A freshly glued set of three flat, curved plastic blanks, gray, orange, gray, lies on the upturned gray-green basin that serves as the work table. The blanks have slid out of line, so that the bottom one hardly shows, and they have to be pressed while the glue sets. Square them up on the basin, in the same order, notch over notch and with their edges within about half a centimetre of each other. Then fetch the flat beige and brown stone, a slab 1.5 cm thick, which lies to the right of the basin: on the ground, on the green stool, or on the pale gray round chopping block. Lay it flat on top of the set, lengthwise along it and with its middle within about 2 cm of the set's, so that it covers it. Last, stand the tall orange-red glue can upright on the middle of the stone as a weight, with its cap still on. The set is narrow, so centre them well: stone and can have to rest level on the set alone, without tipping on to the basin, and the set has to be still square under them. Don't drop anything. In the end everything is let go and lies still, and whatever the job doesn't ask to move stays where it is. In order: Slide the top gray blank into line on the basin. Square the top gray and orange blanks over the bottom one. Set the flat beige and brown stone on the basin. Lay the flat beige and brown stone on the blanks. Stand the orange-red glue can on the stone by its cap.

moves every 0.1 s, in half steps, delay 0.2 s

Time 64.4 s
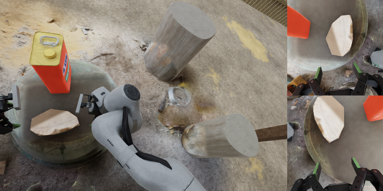C559 R489678299461592496491500600088e577603199 L419664290524596514550500413087e426597162

R533476501497498510500 L505444509500476498492
R531478502497498510500 L507442519500474498492
R535474503499500510500 L509438523500476500494
R535474501499500510500 L512442527500476498500
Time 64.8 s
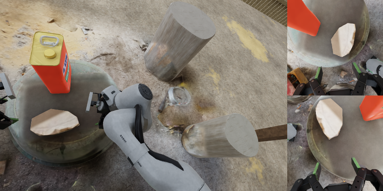C559 R496672300453588496491500600088e581601195 L420650293522595520567500426079e428597162

R531476502497500510500 L511444531500474498500
R535476505497498510500 L511440535500476498500
R533474503499498510500 L513440536500474500491
R529476502499500510500 L512442539502472498491
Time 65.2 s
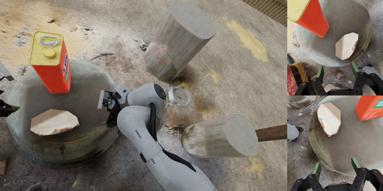C559 R503668301448585495491500600088e583600193 L422639298519595524578500438080e430596165

R524480501499500508500 L513448534500476500493
R520484501499498506500 L516456540500472498500
R516486502499498506500 L515462548500464498500
R508492501 L518478554502462500492
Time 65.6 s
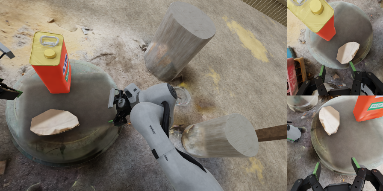C559 R509663302443582495491500600088e585599191 L425627306515595529589500454070e433594171

R504496499 L518492554502462502491
R495500497 L518500554504462501490
L516500554504462501500
L516498554502462502500
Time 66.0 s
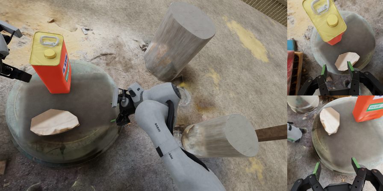C559 R511662302441581494491500600088e585599191 L429624317507594533598500480062e436593179

L516498554502462502500
L516498556502462502500
L516498554502462502500
L518498554502460502500
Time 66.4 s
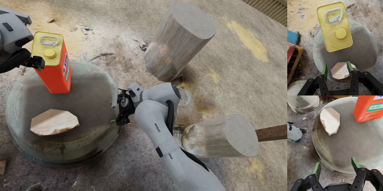C559 R510662302441581494491500600088e585599191 L433624328497593536600500509059e439592187

L518498554502460502500
L508498529500478502500
L506496525500482502500
L504496526502476500500
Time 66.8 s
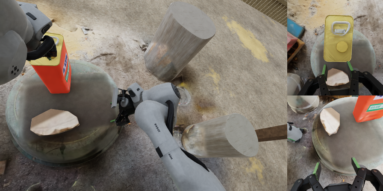C559 R510662302441581494491500600088e585599191 L437624339487592536594500534059e441593198

L513498534502476502500
L509502523500486502500
L502498514500490502500
L502496512500488502500
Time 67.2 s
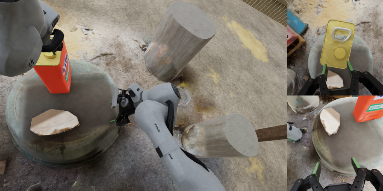C559 R510662302441581494491500600088e585599191 L439624344482592535588500548059e442594205

L507500517500488502500
L507500517500488500500
L502496514500490500500
L501496508500494502500
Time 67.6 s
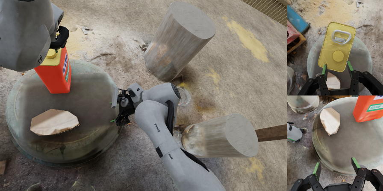C559 R510662302441581494491500600088e585599191 L439624347478592534584500554059e443595209

L503500510500494502500
L503500510500490502500
L501498508500494500500
L503500504
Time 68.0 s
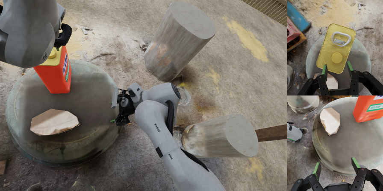C559 R510662302441581494491500600088e585599191 L440624349476591533581500559059e443596212

hold
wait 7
L498502502500502500500
L499502504500506500500
L495512509500510500500
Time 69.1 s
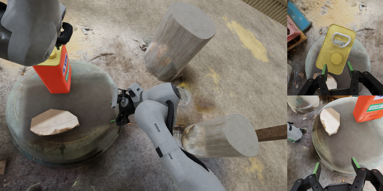C559 R510662302441581494491500600088e585599191 L440624350476591533580500560059e443597213

L492518511500514500500
L488532514500510500500
L488538516500506500500
L492536515
